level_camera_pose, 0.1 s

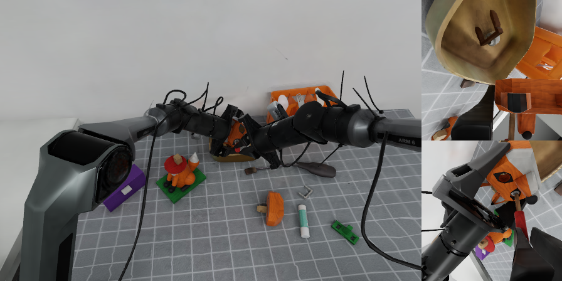R 61 471 386, -55 74 39, 54 67 -51, 12. L 68 512 462, 74 62 26, 38 -70 61, 82. Camera 616, -3 75 66, 100 3 0
R515618347445574539554567449012 L517628365574562526538430561082

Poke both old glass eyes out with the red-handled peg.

R516620350446574540553567448000 L517627365574562526538430561041
